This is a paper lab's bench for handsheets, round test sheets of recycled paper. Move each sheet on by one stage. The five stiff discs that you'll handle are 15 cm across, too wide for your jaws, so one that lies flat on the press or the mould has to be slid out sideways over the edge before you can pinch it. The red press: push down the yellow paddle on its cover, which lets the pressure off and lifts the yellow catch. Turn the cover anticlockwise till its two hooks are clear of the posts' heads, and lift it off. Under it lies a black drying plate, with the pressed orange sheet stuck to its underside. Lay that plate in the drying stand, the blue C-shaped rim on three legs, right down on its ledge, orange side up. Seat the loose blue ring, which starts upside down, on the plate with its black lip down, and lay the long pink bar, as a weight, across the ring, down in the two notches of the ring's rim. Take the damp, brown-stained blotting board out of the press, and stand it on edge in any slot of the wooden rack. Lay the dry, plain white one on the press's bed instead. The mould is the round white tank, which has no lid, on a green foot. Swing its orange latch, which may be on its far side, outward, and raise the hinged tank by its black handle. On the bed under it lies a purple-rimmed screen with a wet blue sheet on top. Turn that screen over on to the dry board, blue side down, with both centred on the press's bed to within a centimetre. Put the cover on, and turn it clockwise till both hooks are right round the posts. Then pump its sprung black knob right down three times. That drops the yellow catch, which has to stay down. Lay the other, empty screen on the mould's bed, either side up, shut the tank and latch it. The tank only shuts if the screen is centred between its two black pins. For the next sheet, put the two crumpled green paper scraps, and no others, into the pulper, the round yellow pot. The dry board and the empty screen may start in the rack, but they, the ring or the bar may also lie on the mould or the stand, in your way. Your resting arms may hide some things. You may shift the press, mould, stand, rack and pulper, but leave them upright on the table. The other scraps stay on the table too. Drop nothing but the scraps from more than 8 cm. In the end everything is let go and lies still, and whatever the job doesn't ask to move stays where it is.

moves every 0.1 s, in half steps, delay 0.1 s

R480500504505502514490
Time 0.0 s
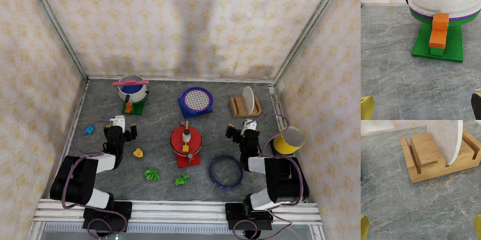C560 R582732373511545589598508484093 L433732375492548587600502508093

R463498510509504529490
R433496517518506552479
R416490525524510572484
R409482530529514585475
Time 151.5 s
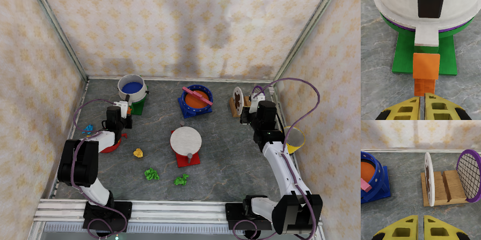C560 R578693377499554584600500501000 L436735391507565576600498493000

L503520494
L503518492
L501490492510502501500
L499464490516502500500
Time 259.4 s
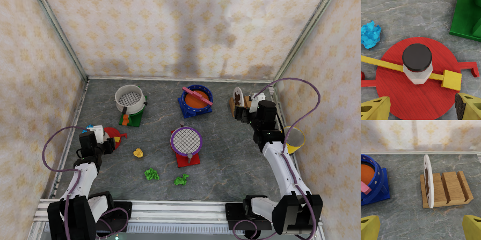C560 R578693377500553585600500500072 L414733353492573568599497515060

L489496513504492504500
L489496509502492504500
L493498507500494502500
L494498505
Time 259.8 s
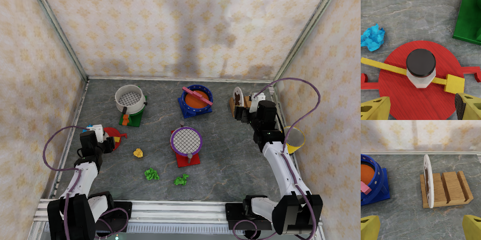C560 R578693377500553585600500500072 L413733354489572569598498518060

L496496504
L498494504
L500492504
L500492504
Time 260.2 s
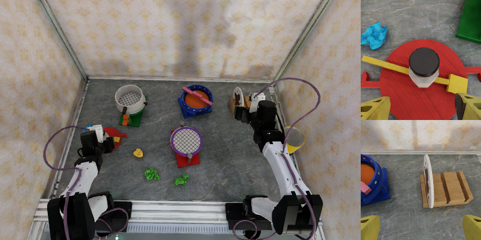C560 R578693377500553585600500500072 L412734354488572568598499519060

L500492504
L500492504
L500494504
hold
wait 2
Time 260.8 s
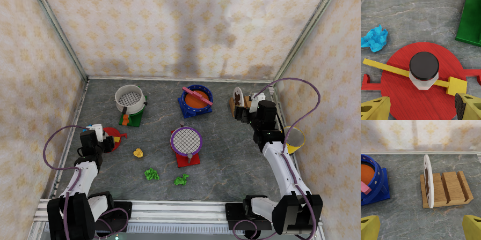C560 R578693377500553585600500500072 L412733355487572568598499519060

hold
L501506506
L499510514
L497520526
L496524539
L494524541
L494520539508500501500
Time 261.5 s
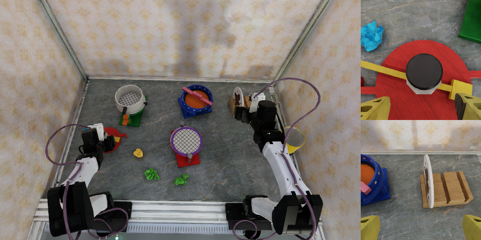C560 R578693377500553585600500500072 L412738357488574566598499519060

L495512533510500501500
L497508526510500501500
L498504516508500501500
L499502508
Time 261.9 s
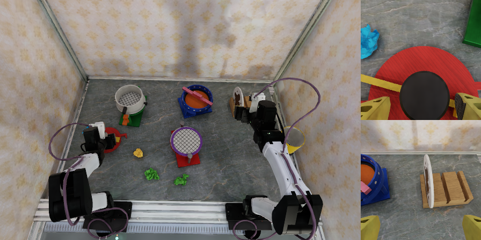C560 R578693377500553585600500500072 L411740362488573567598499519060

L500502504
L502506500
L502508498
L502510496
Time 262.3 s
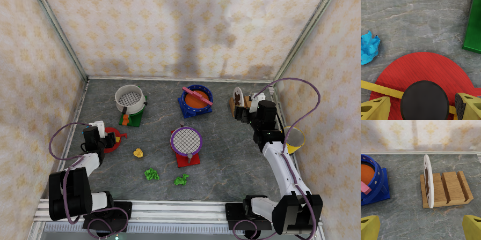C560 R578693377500553585600500500072 L411739363487571569598499519060

L502510496
L503510494
L503510492
L503510492
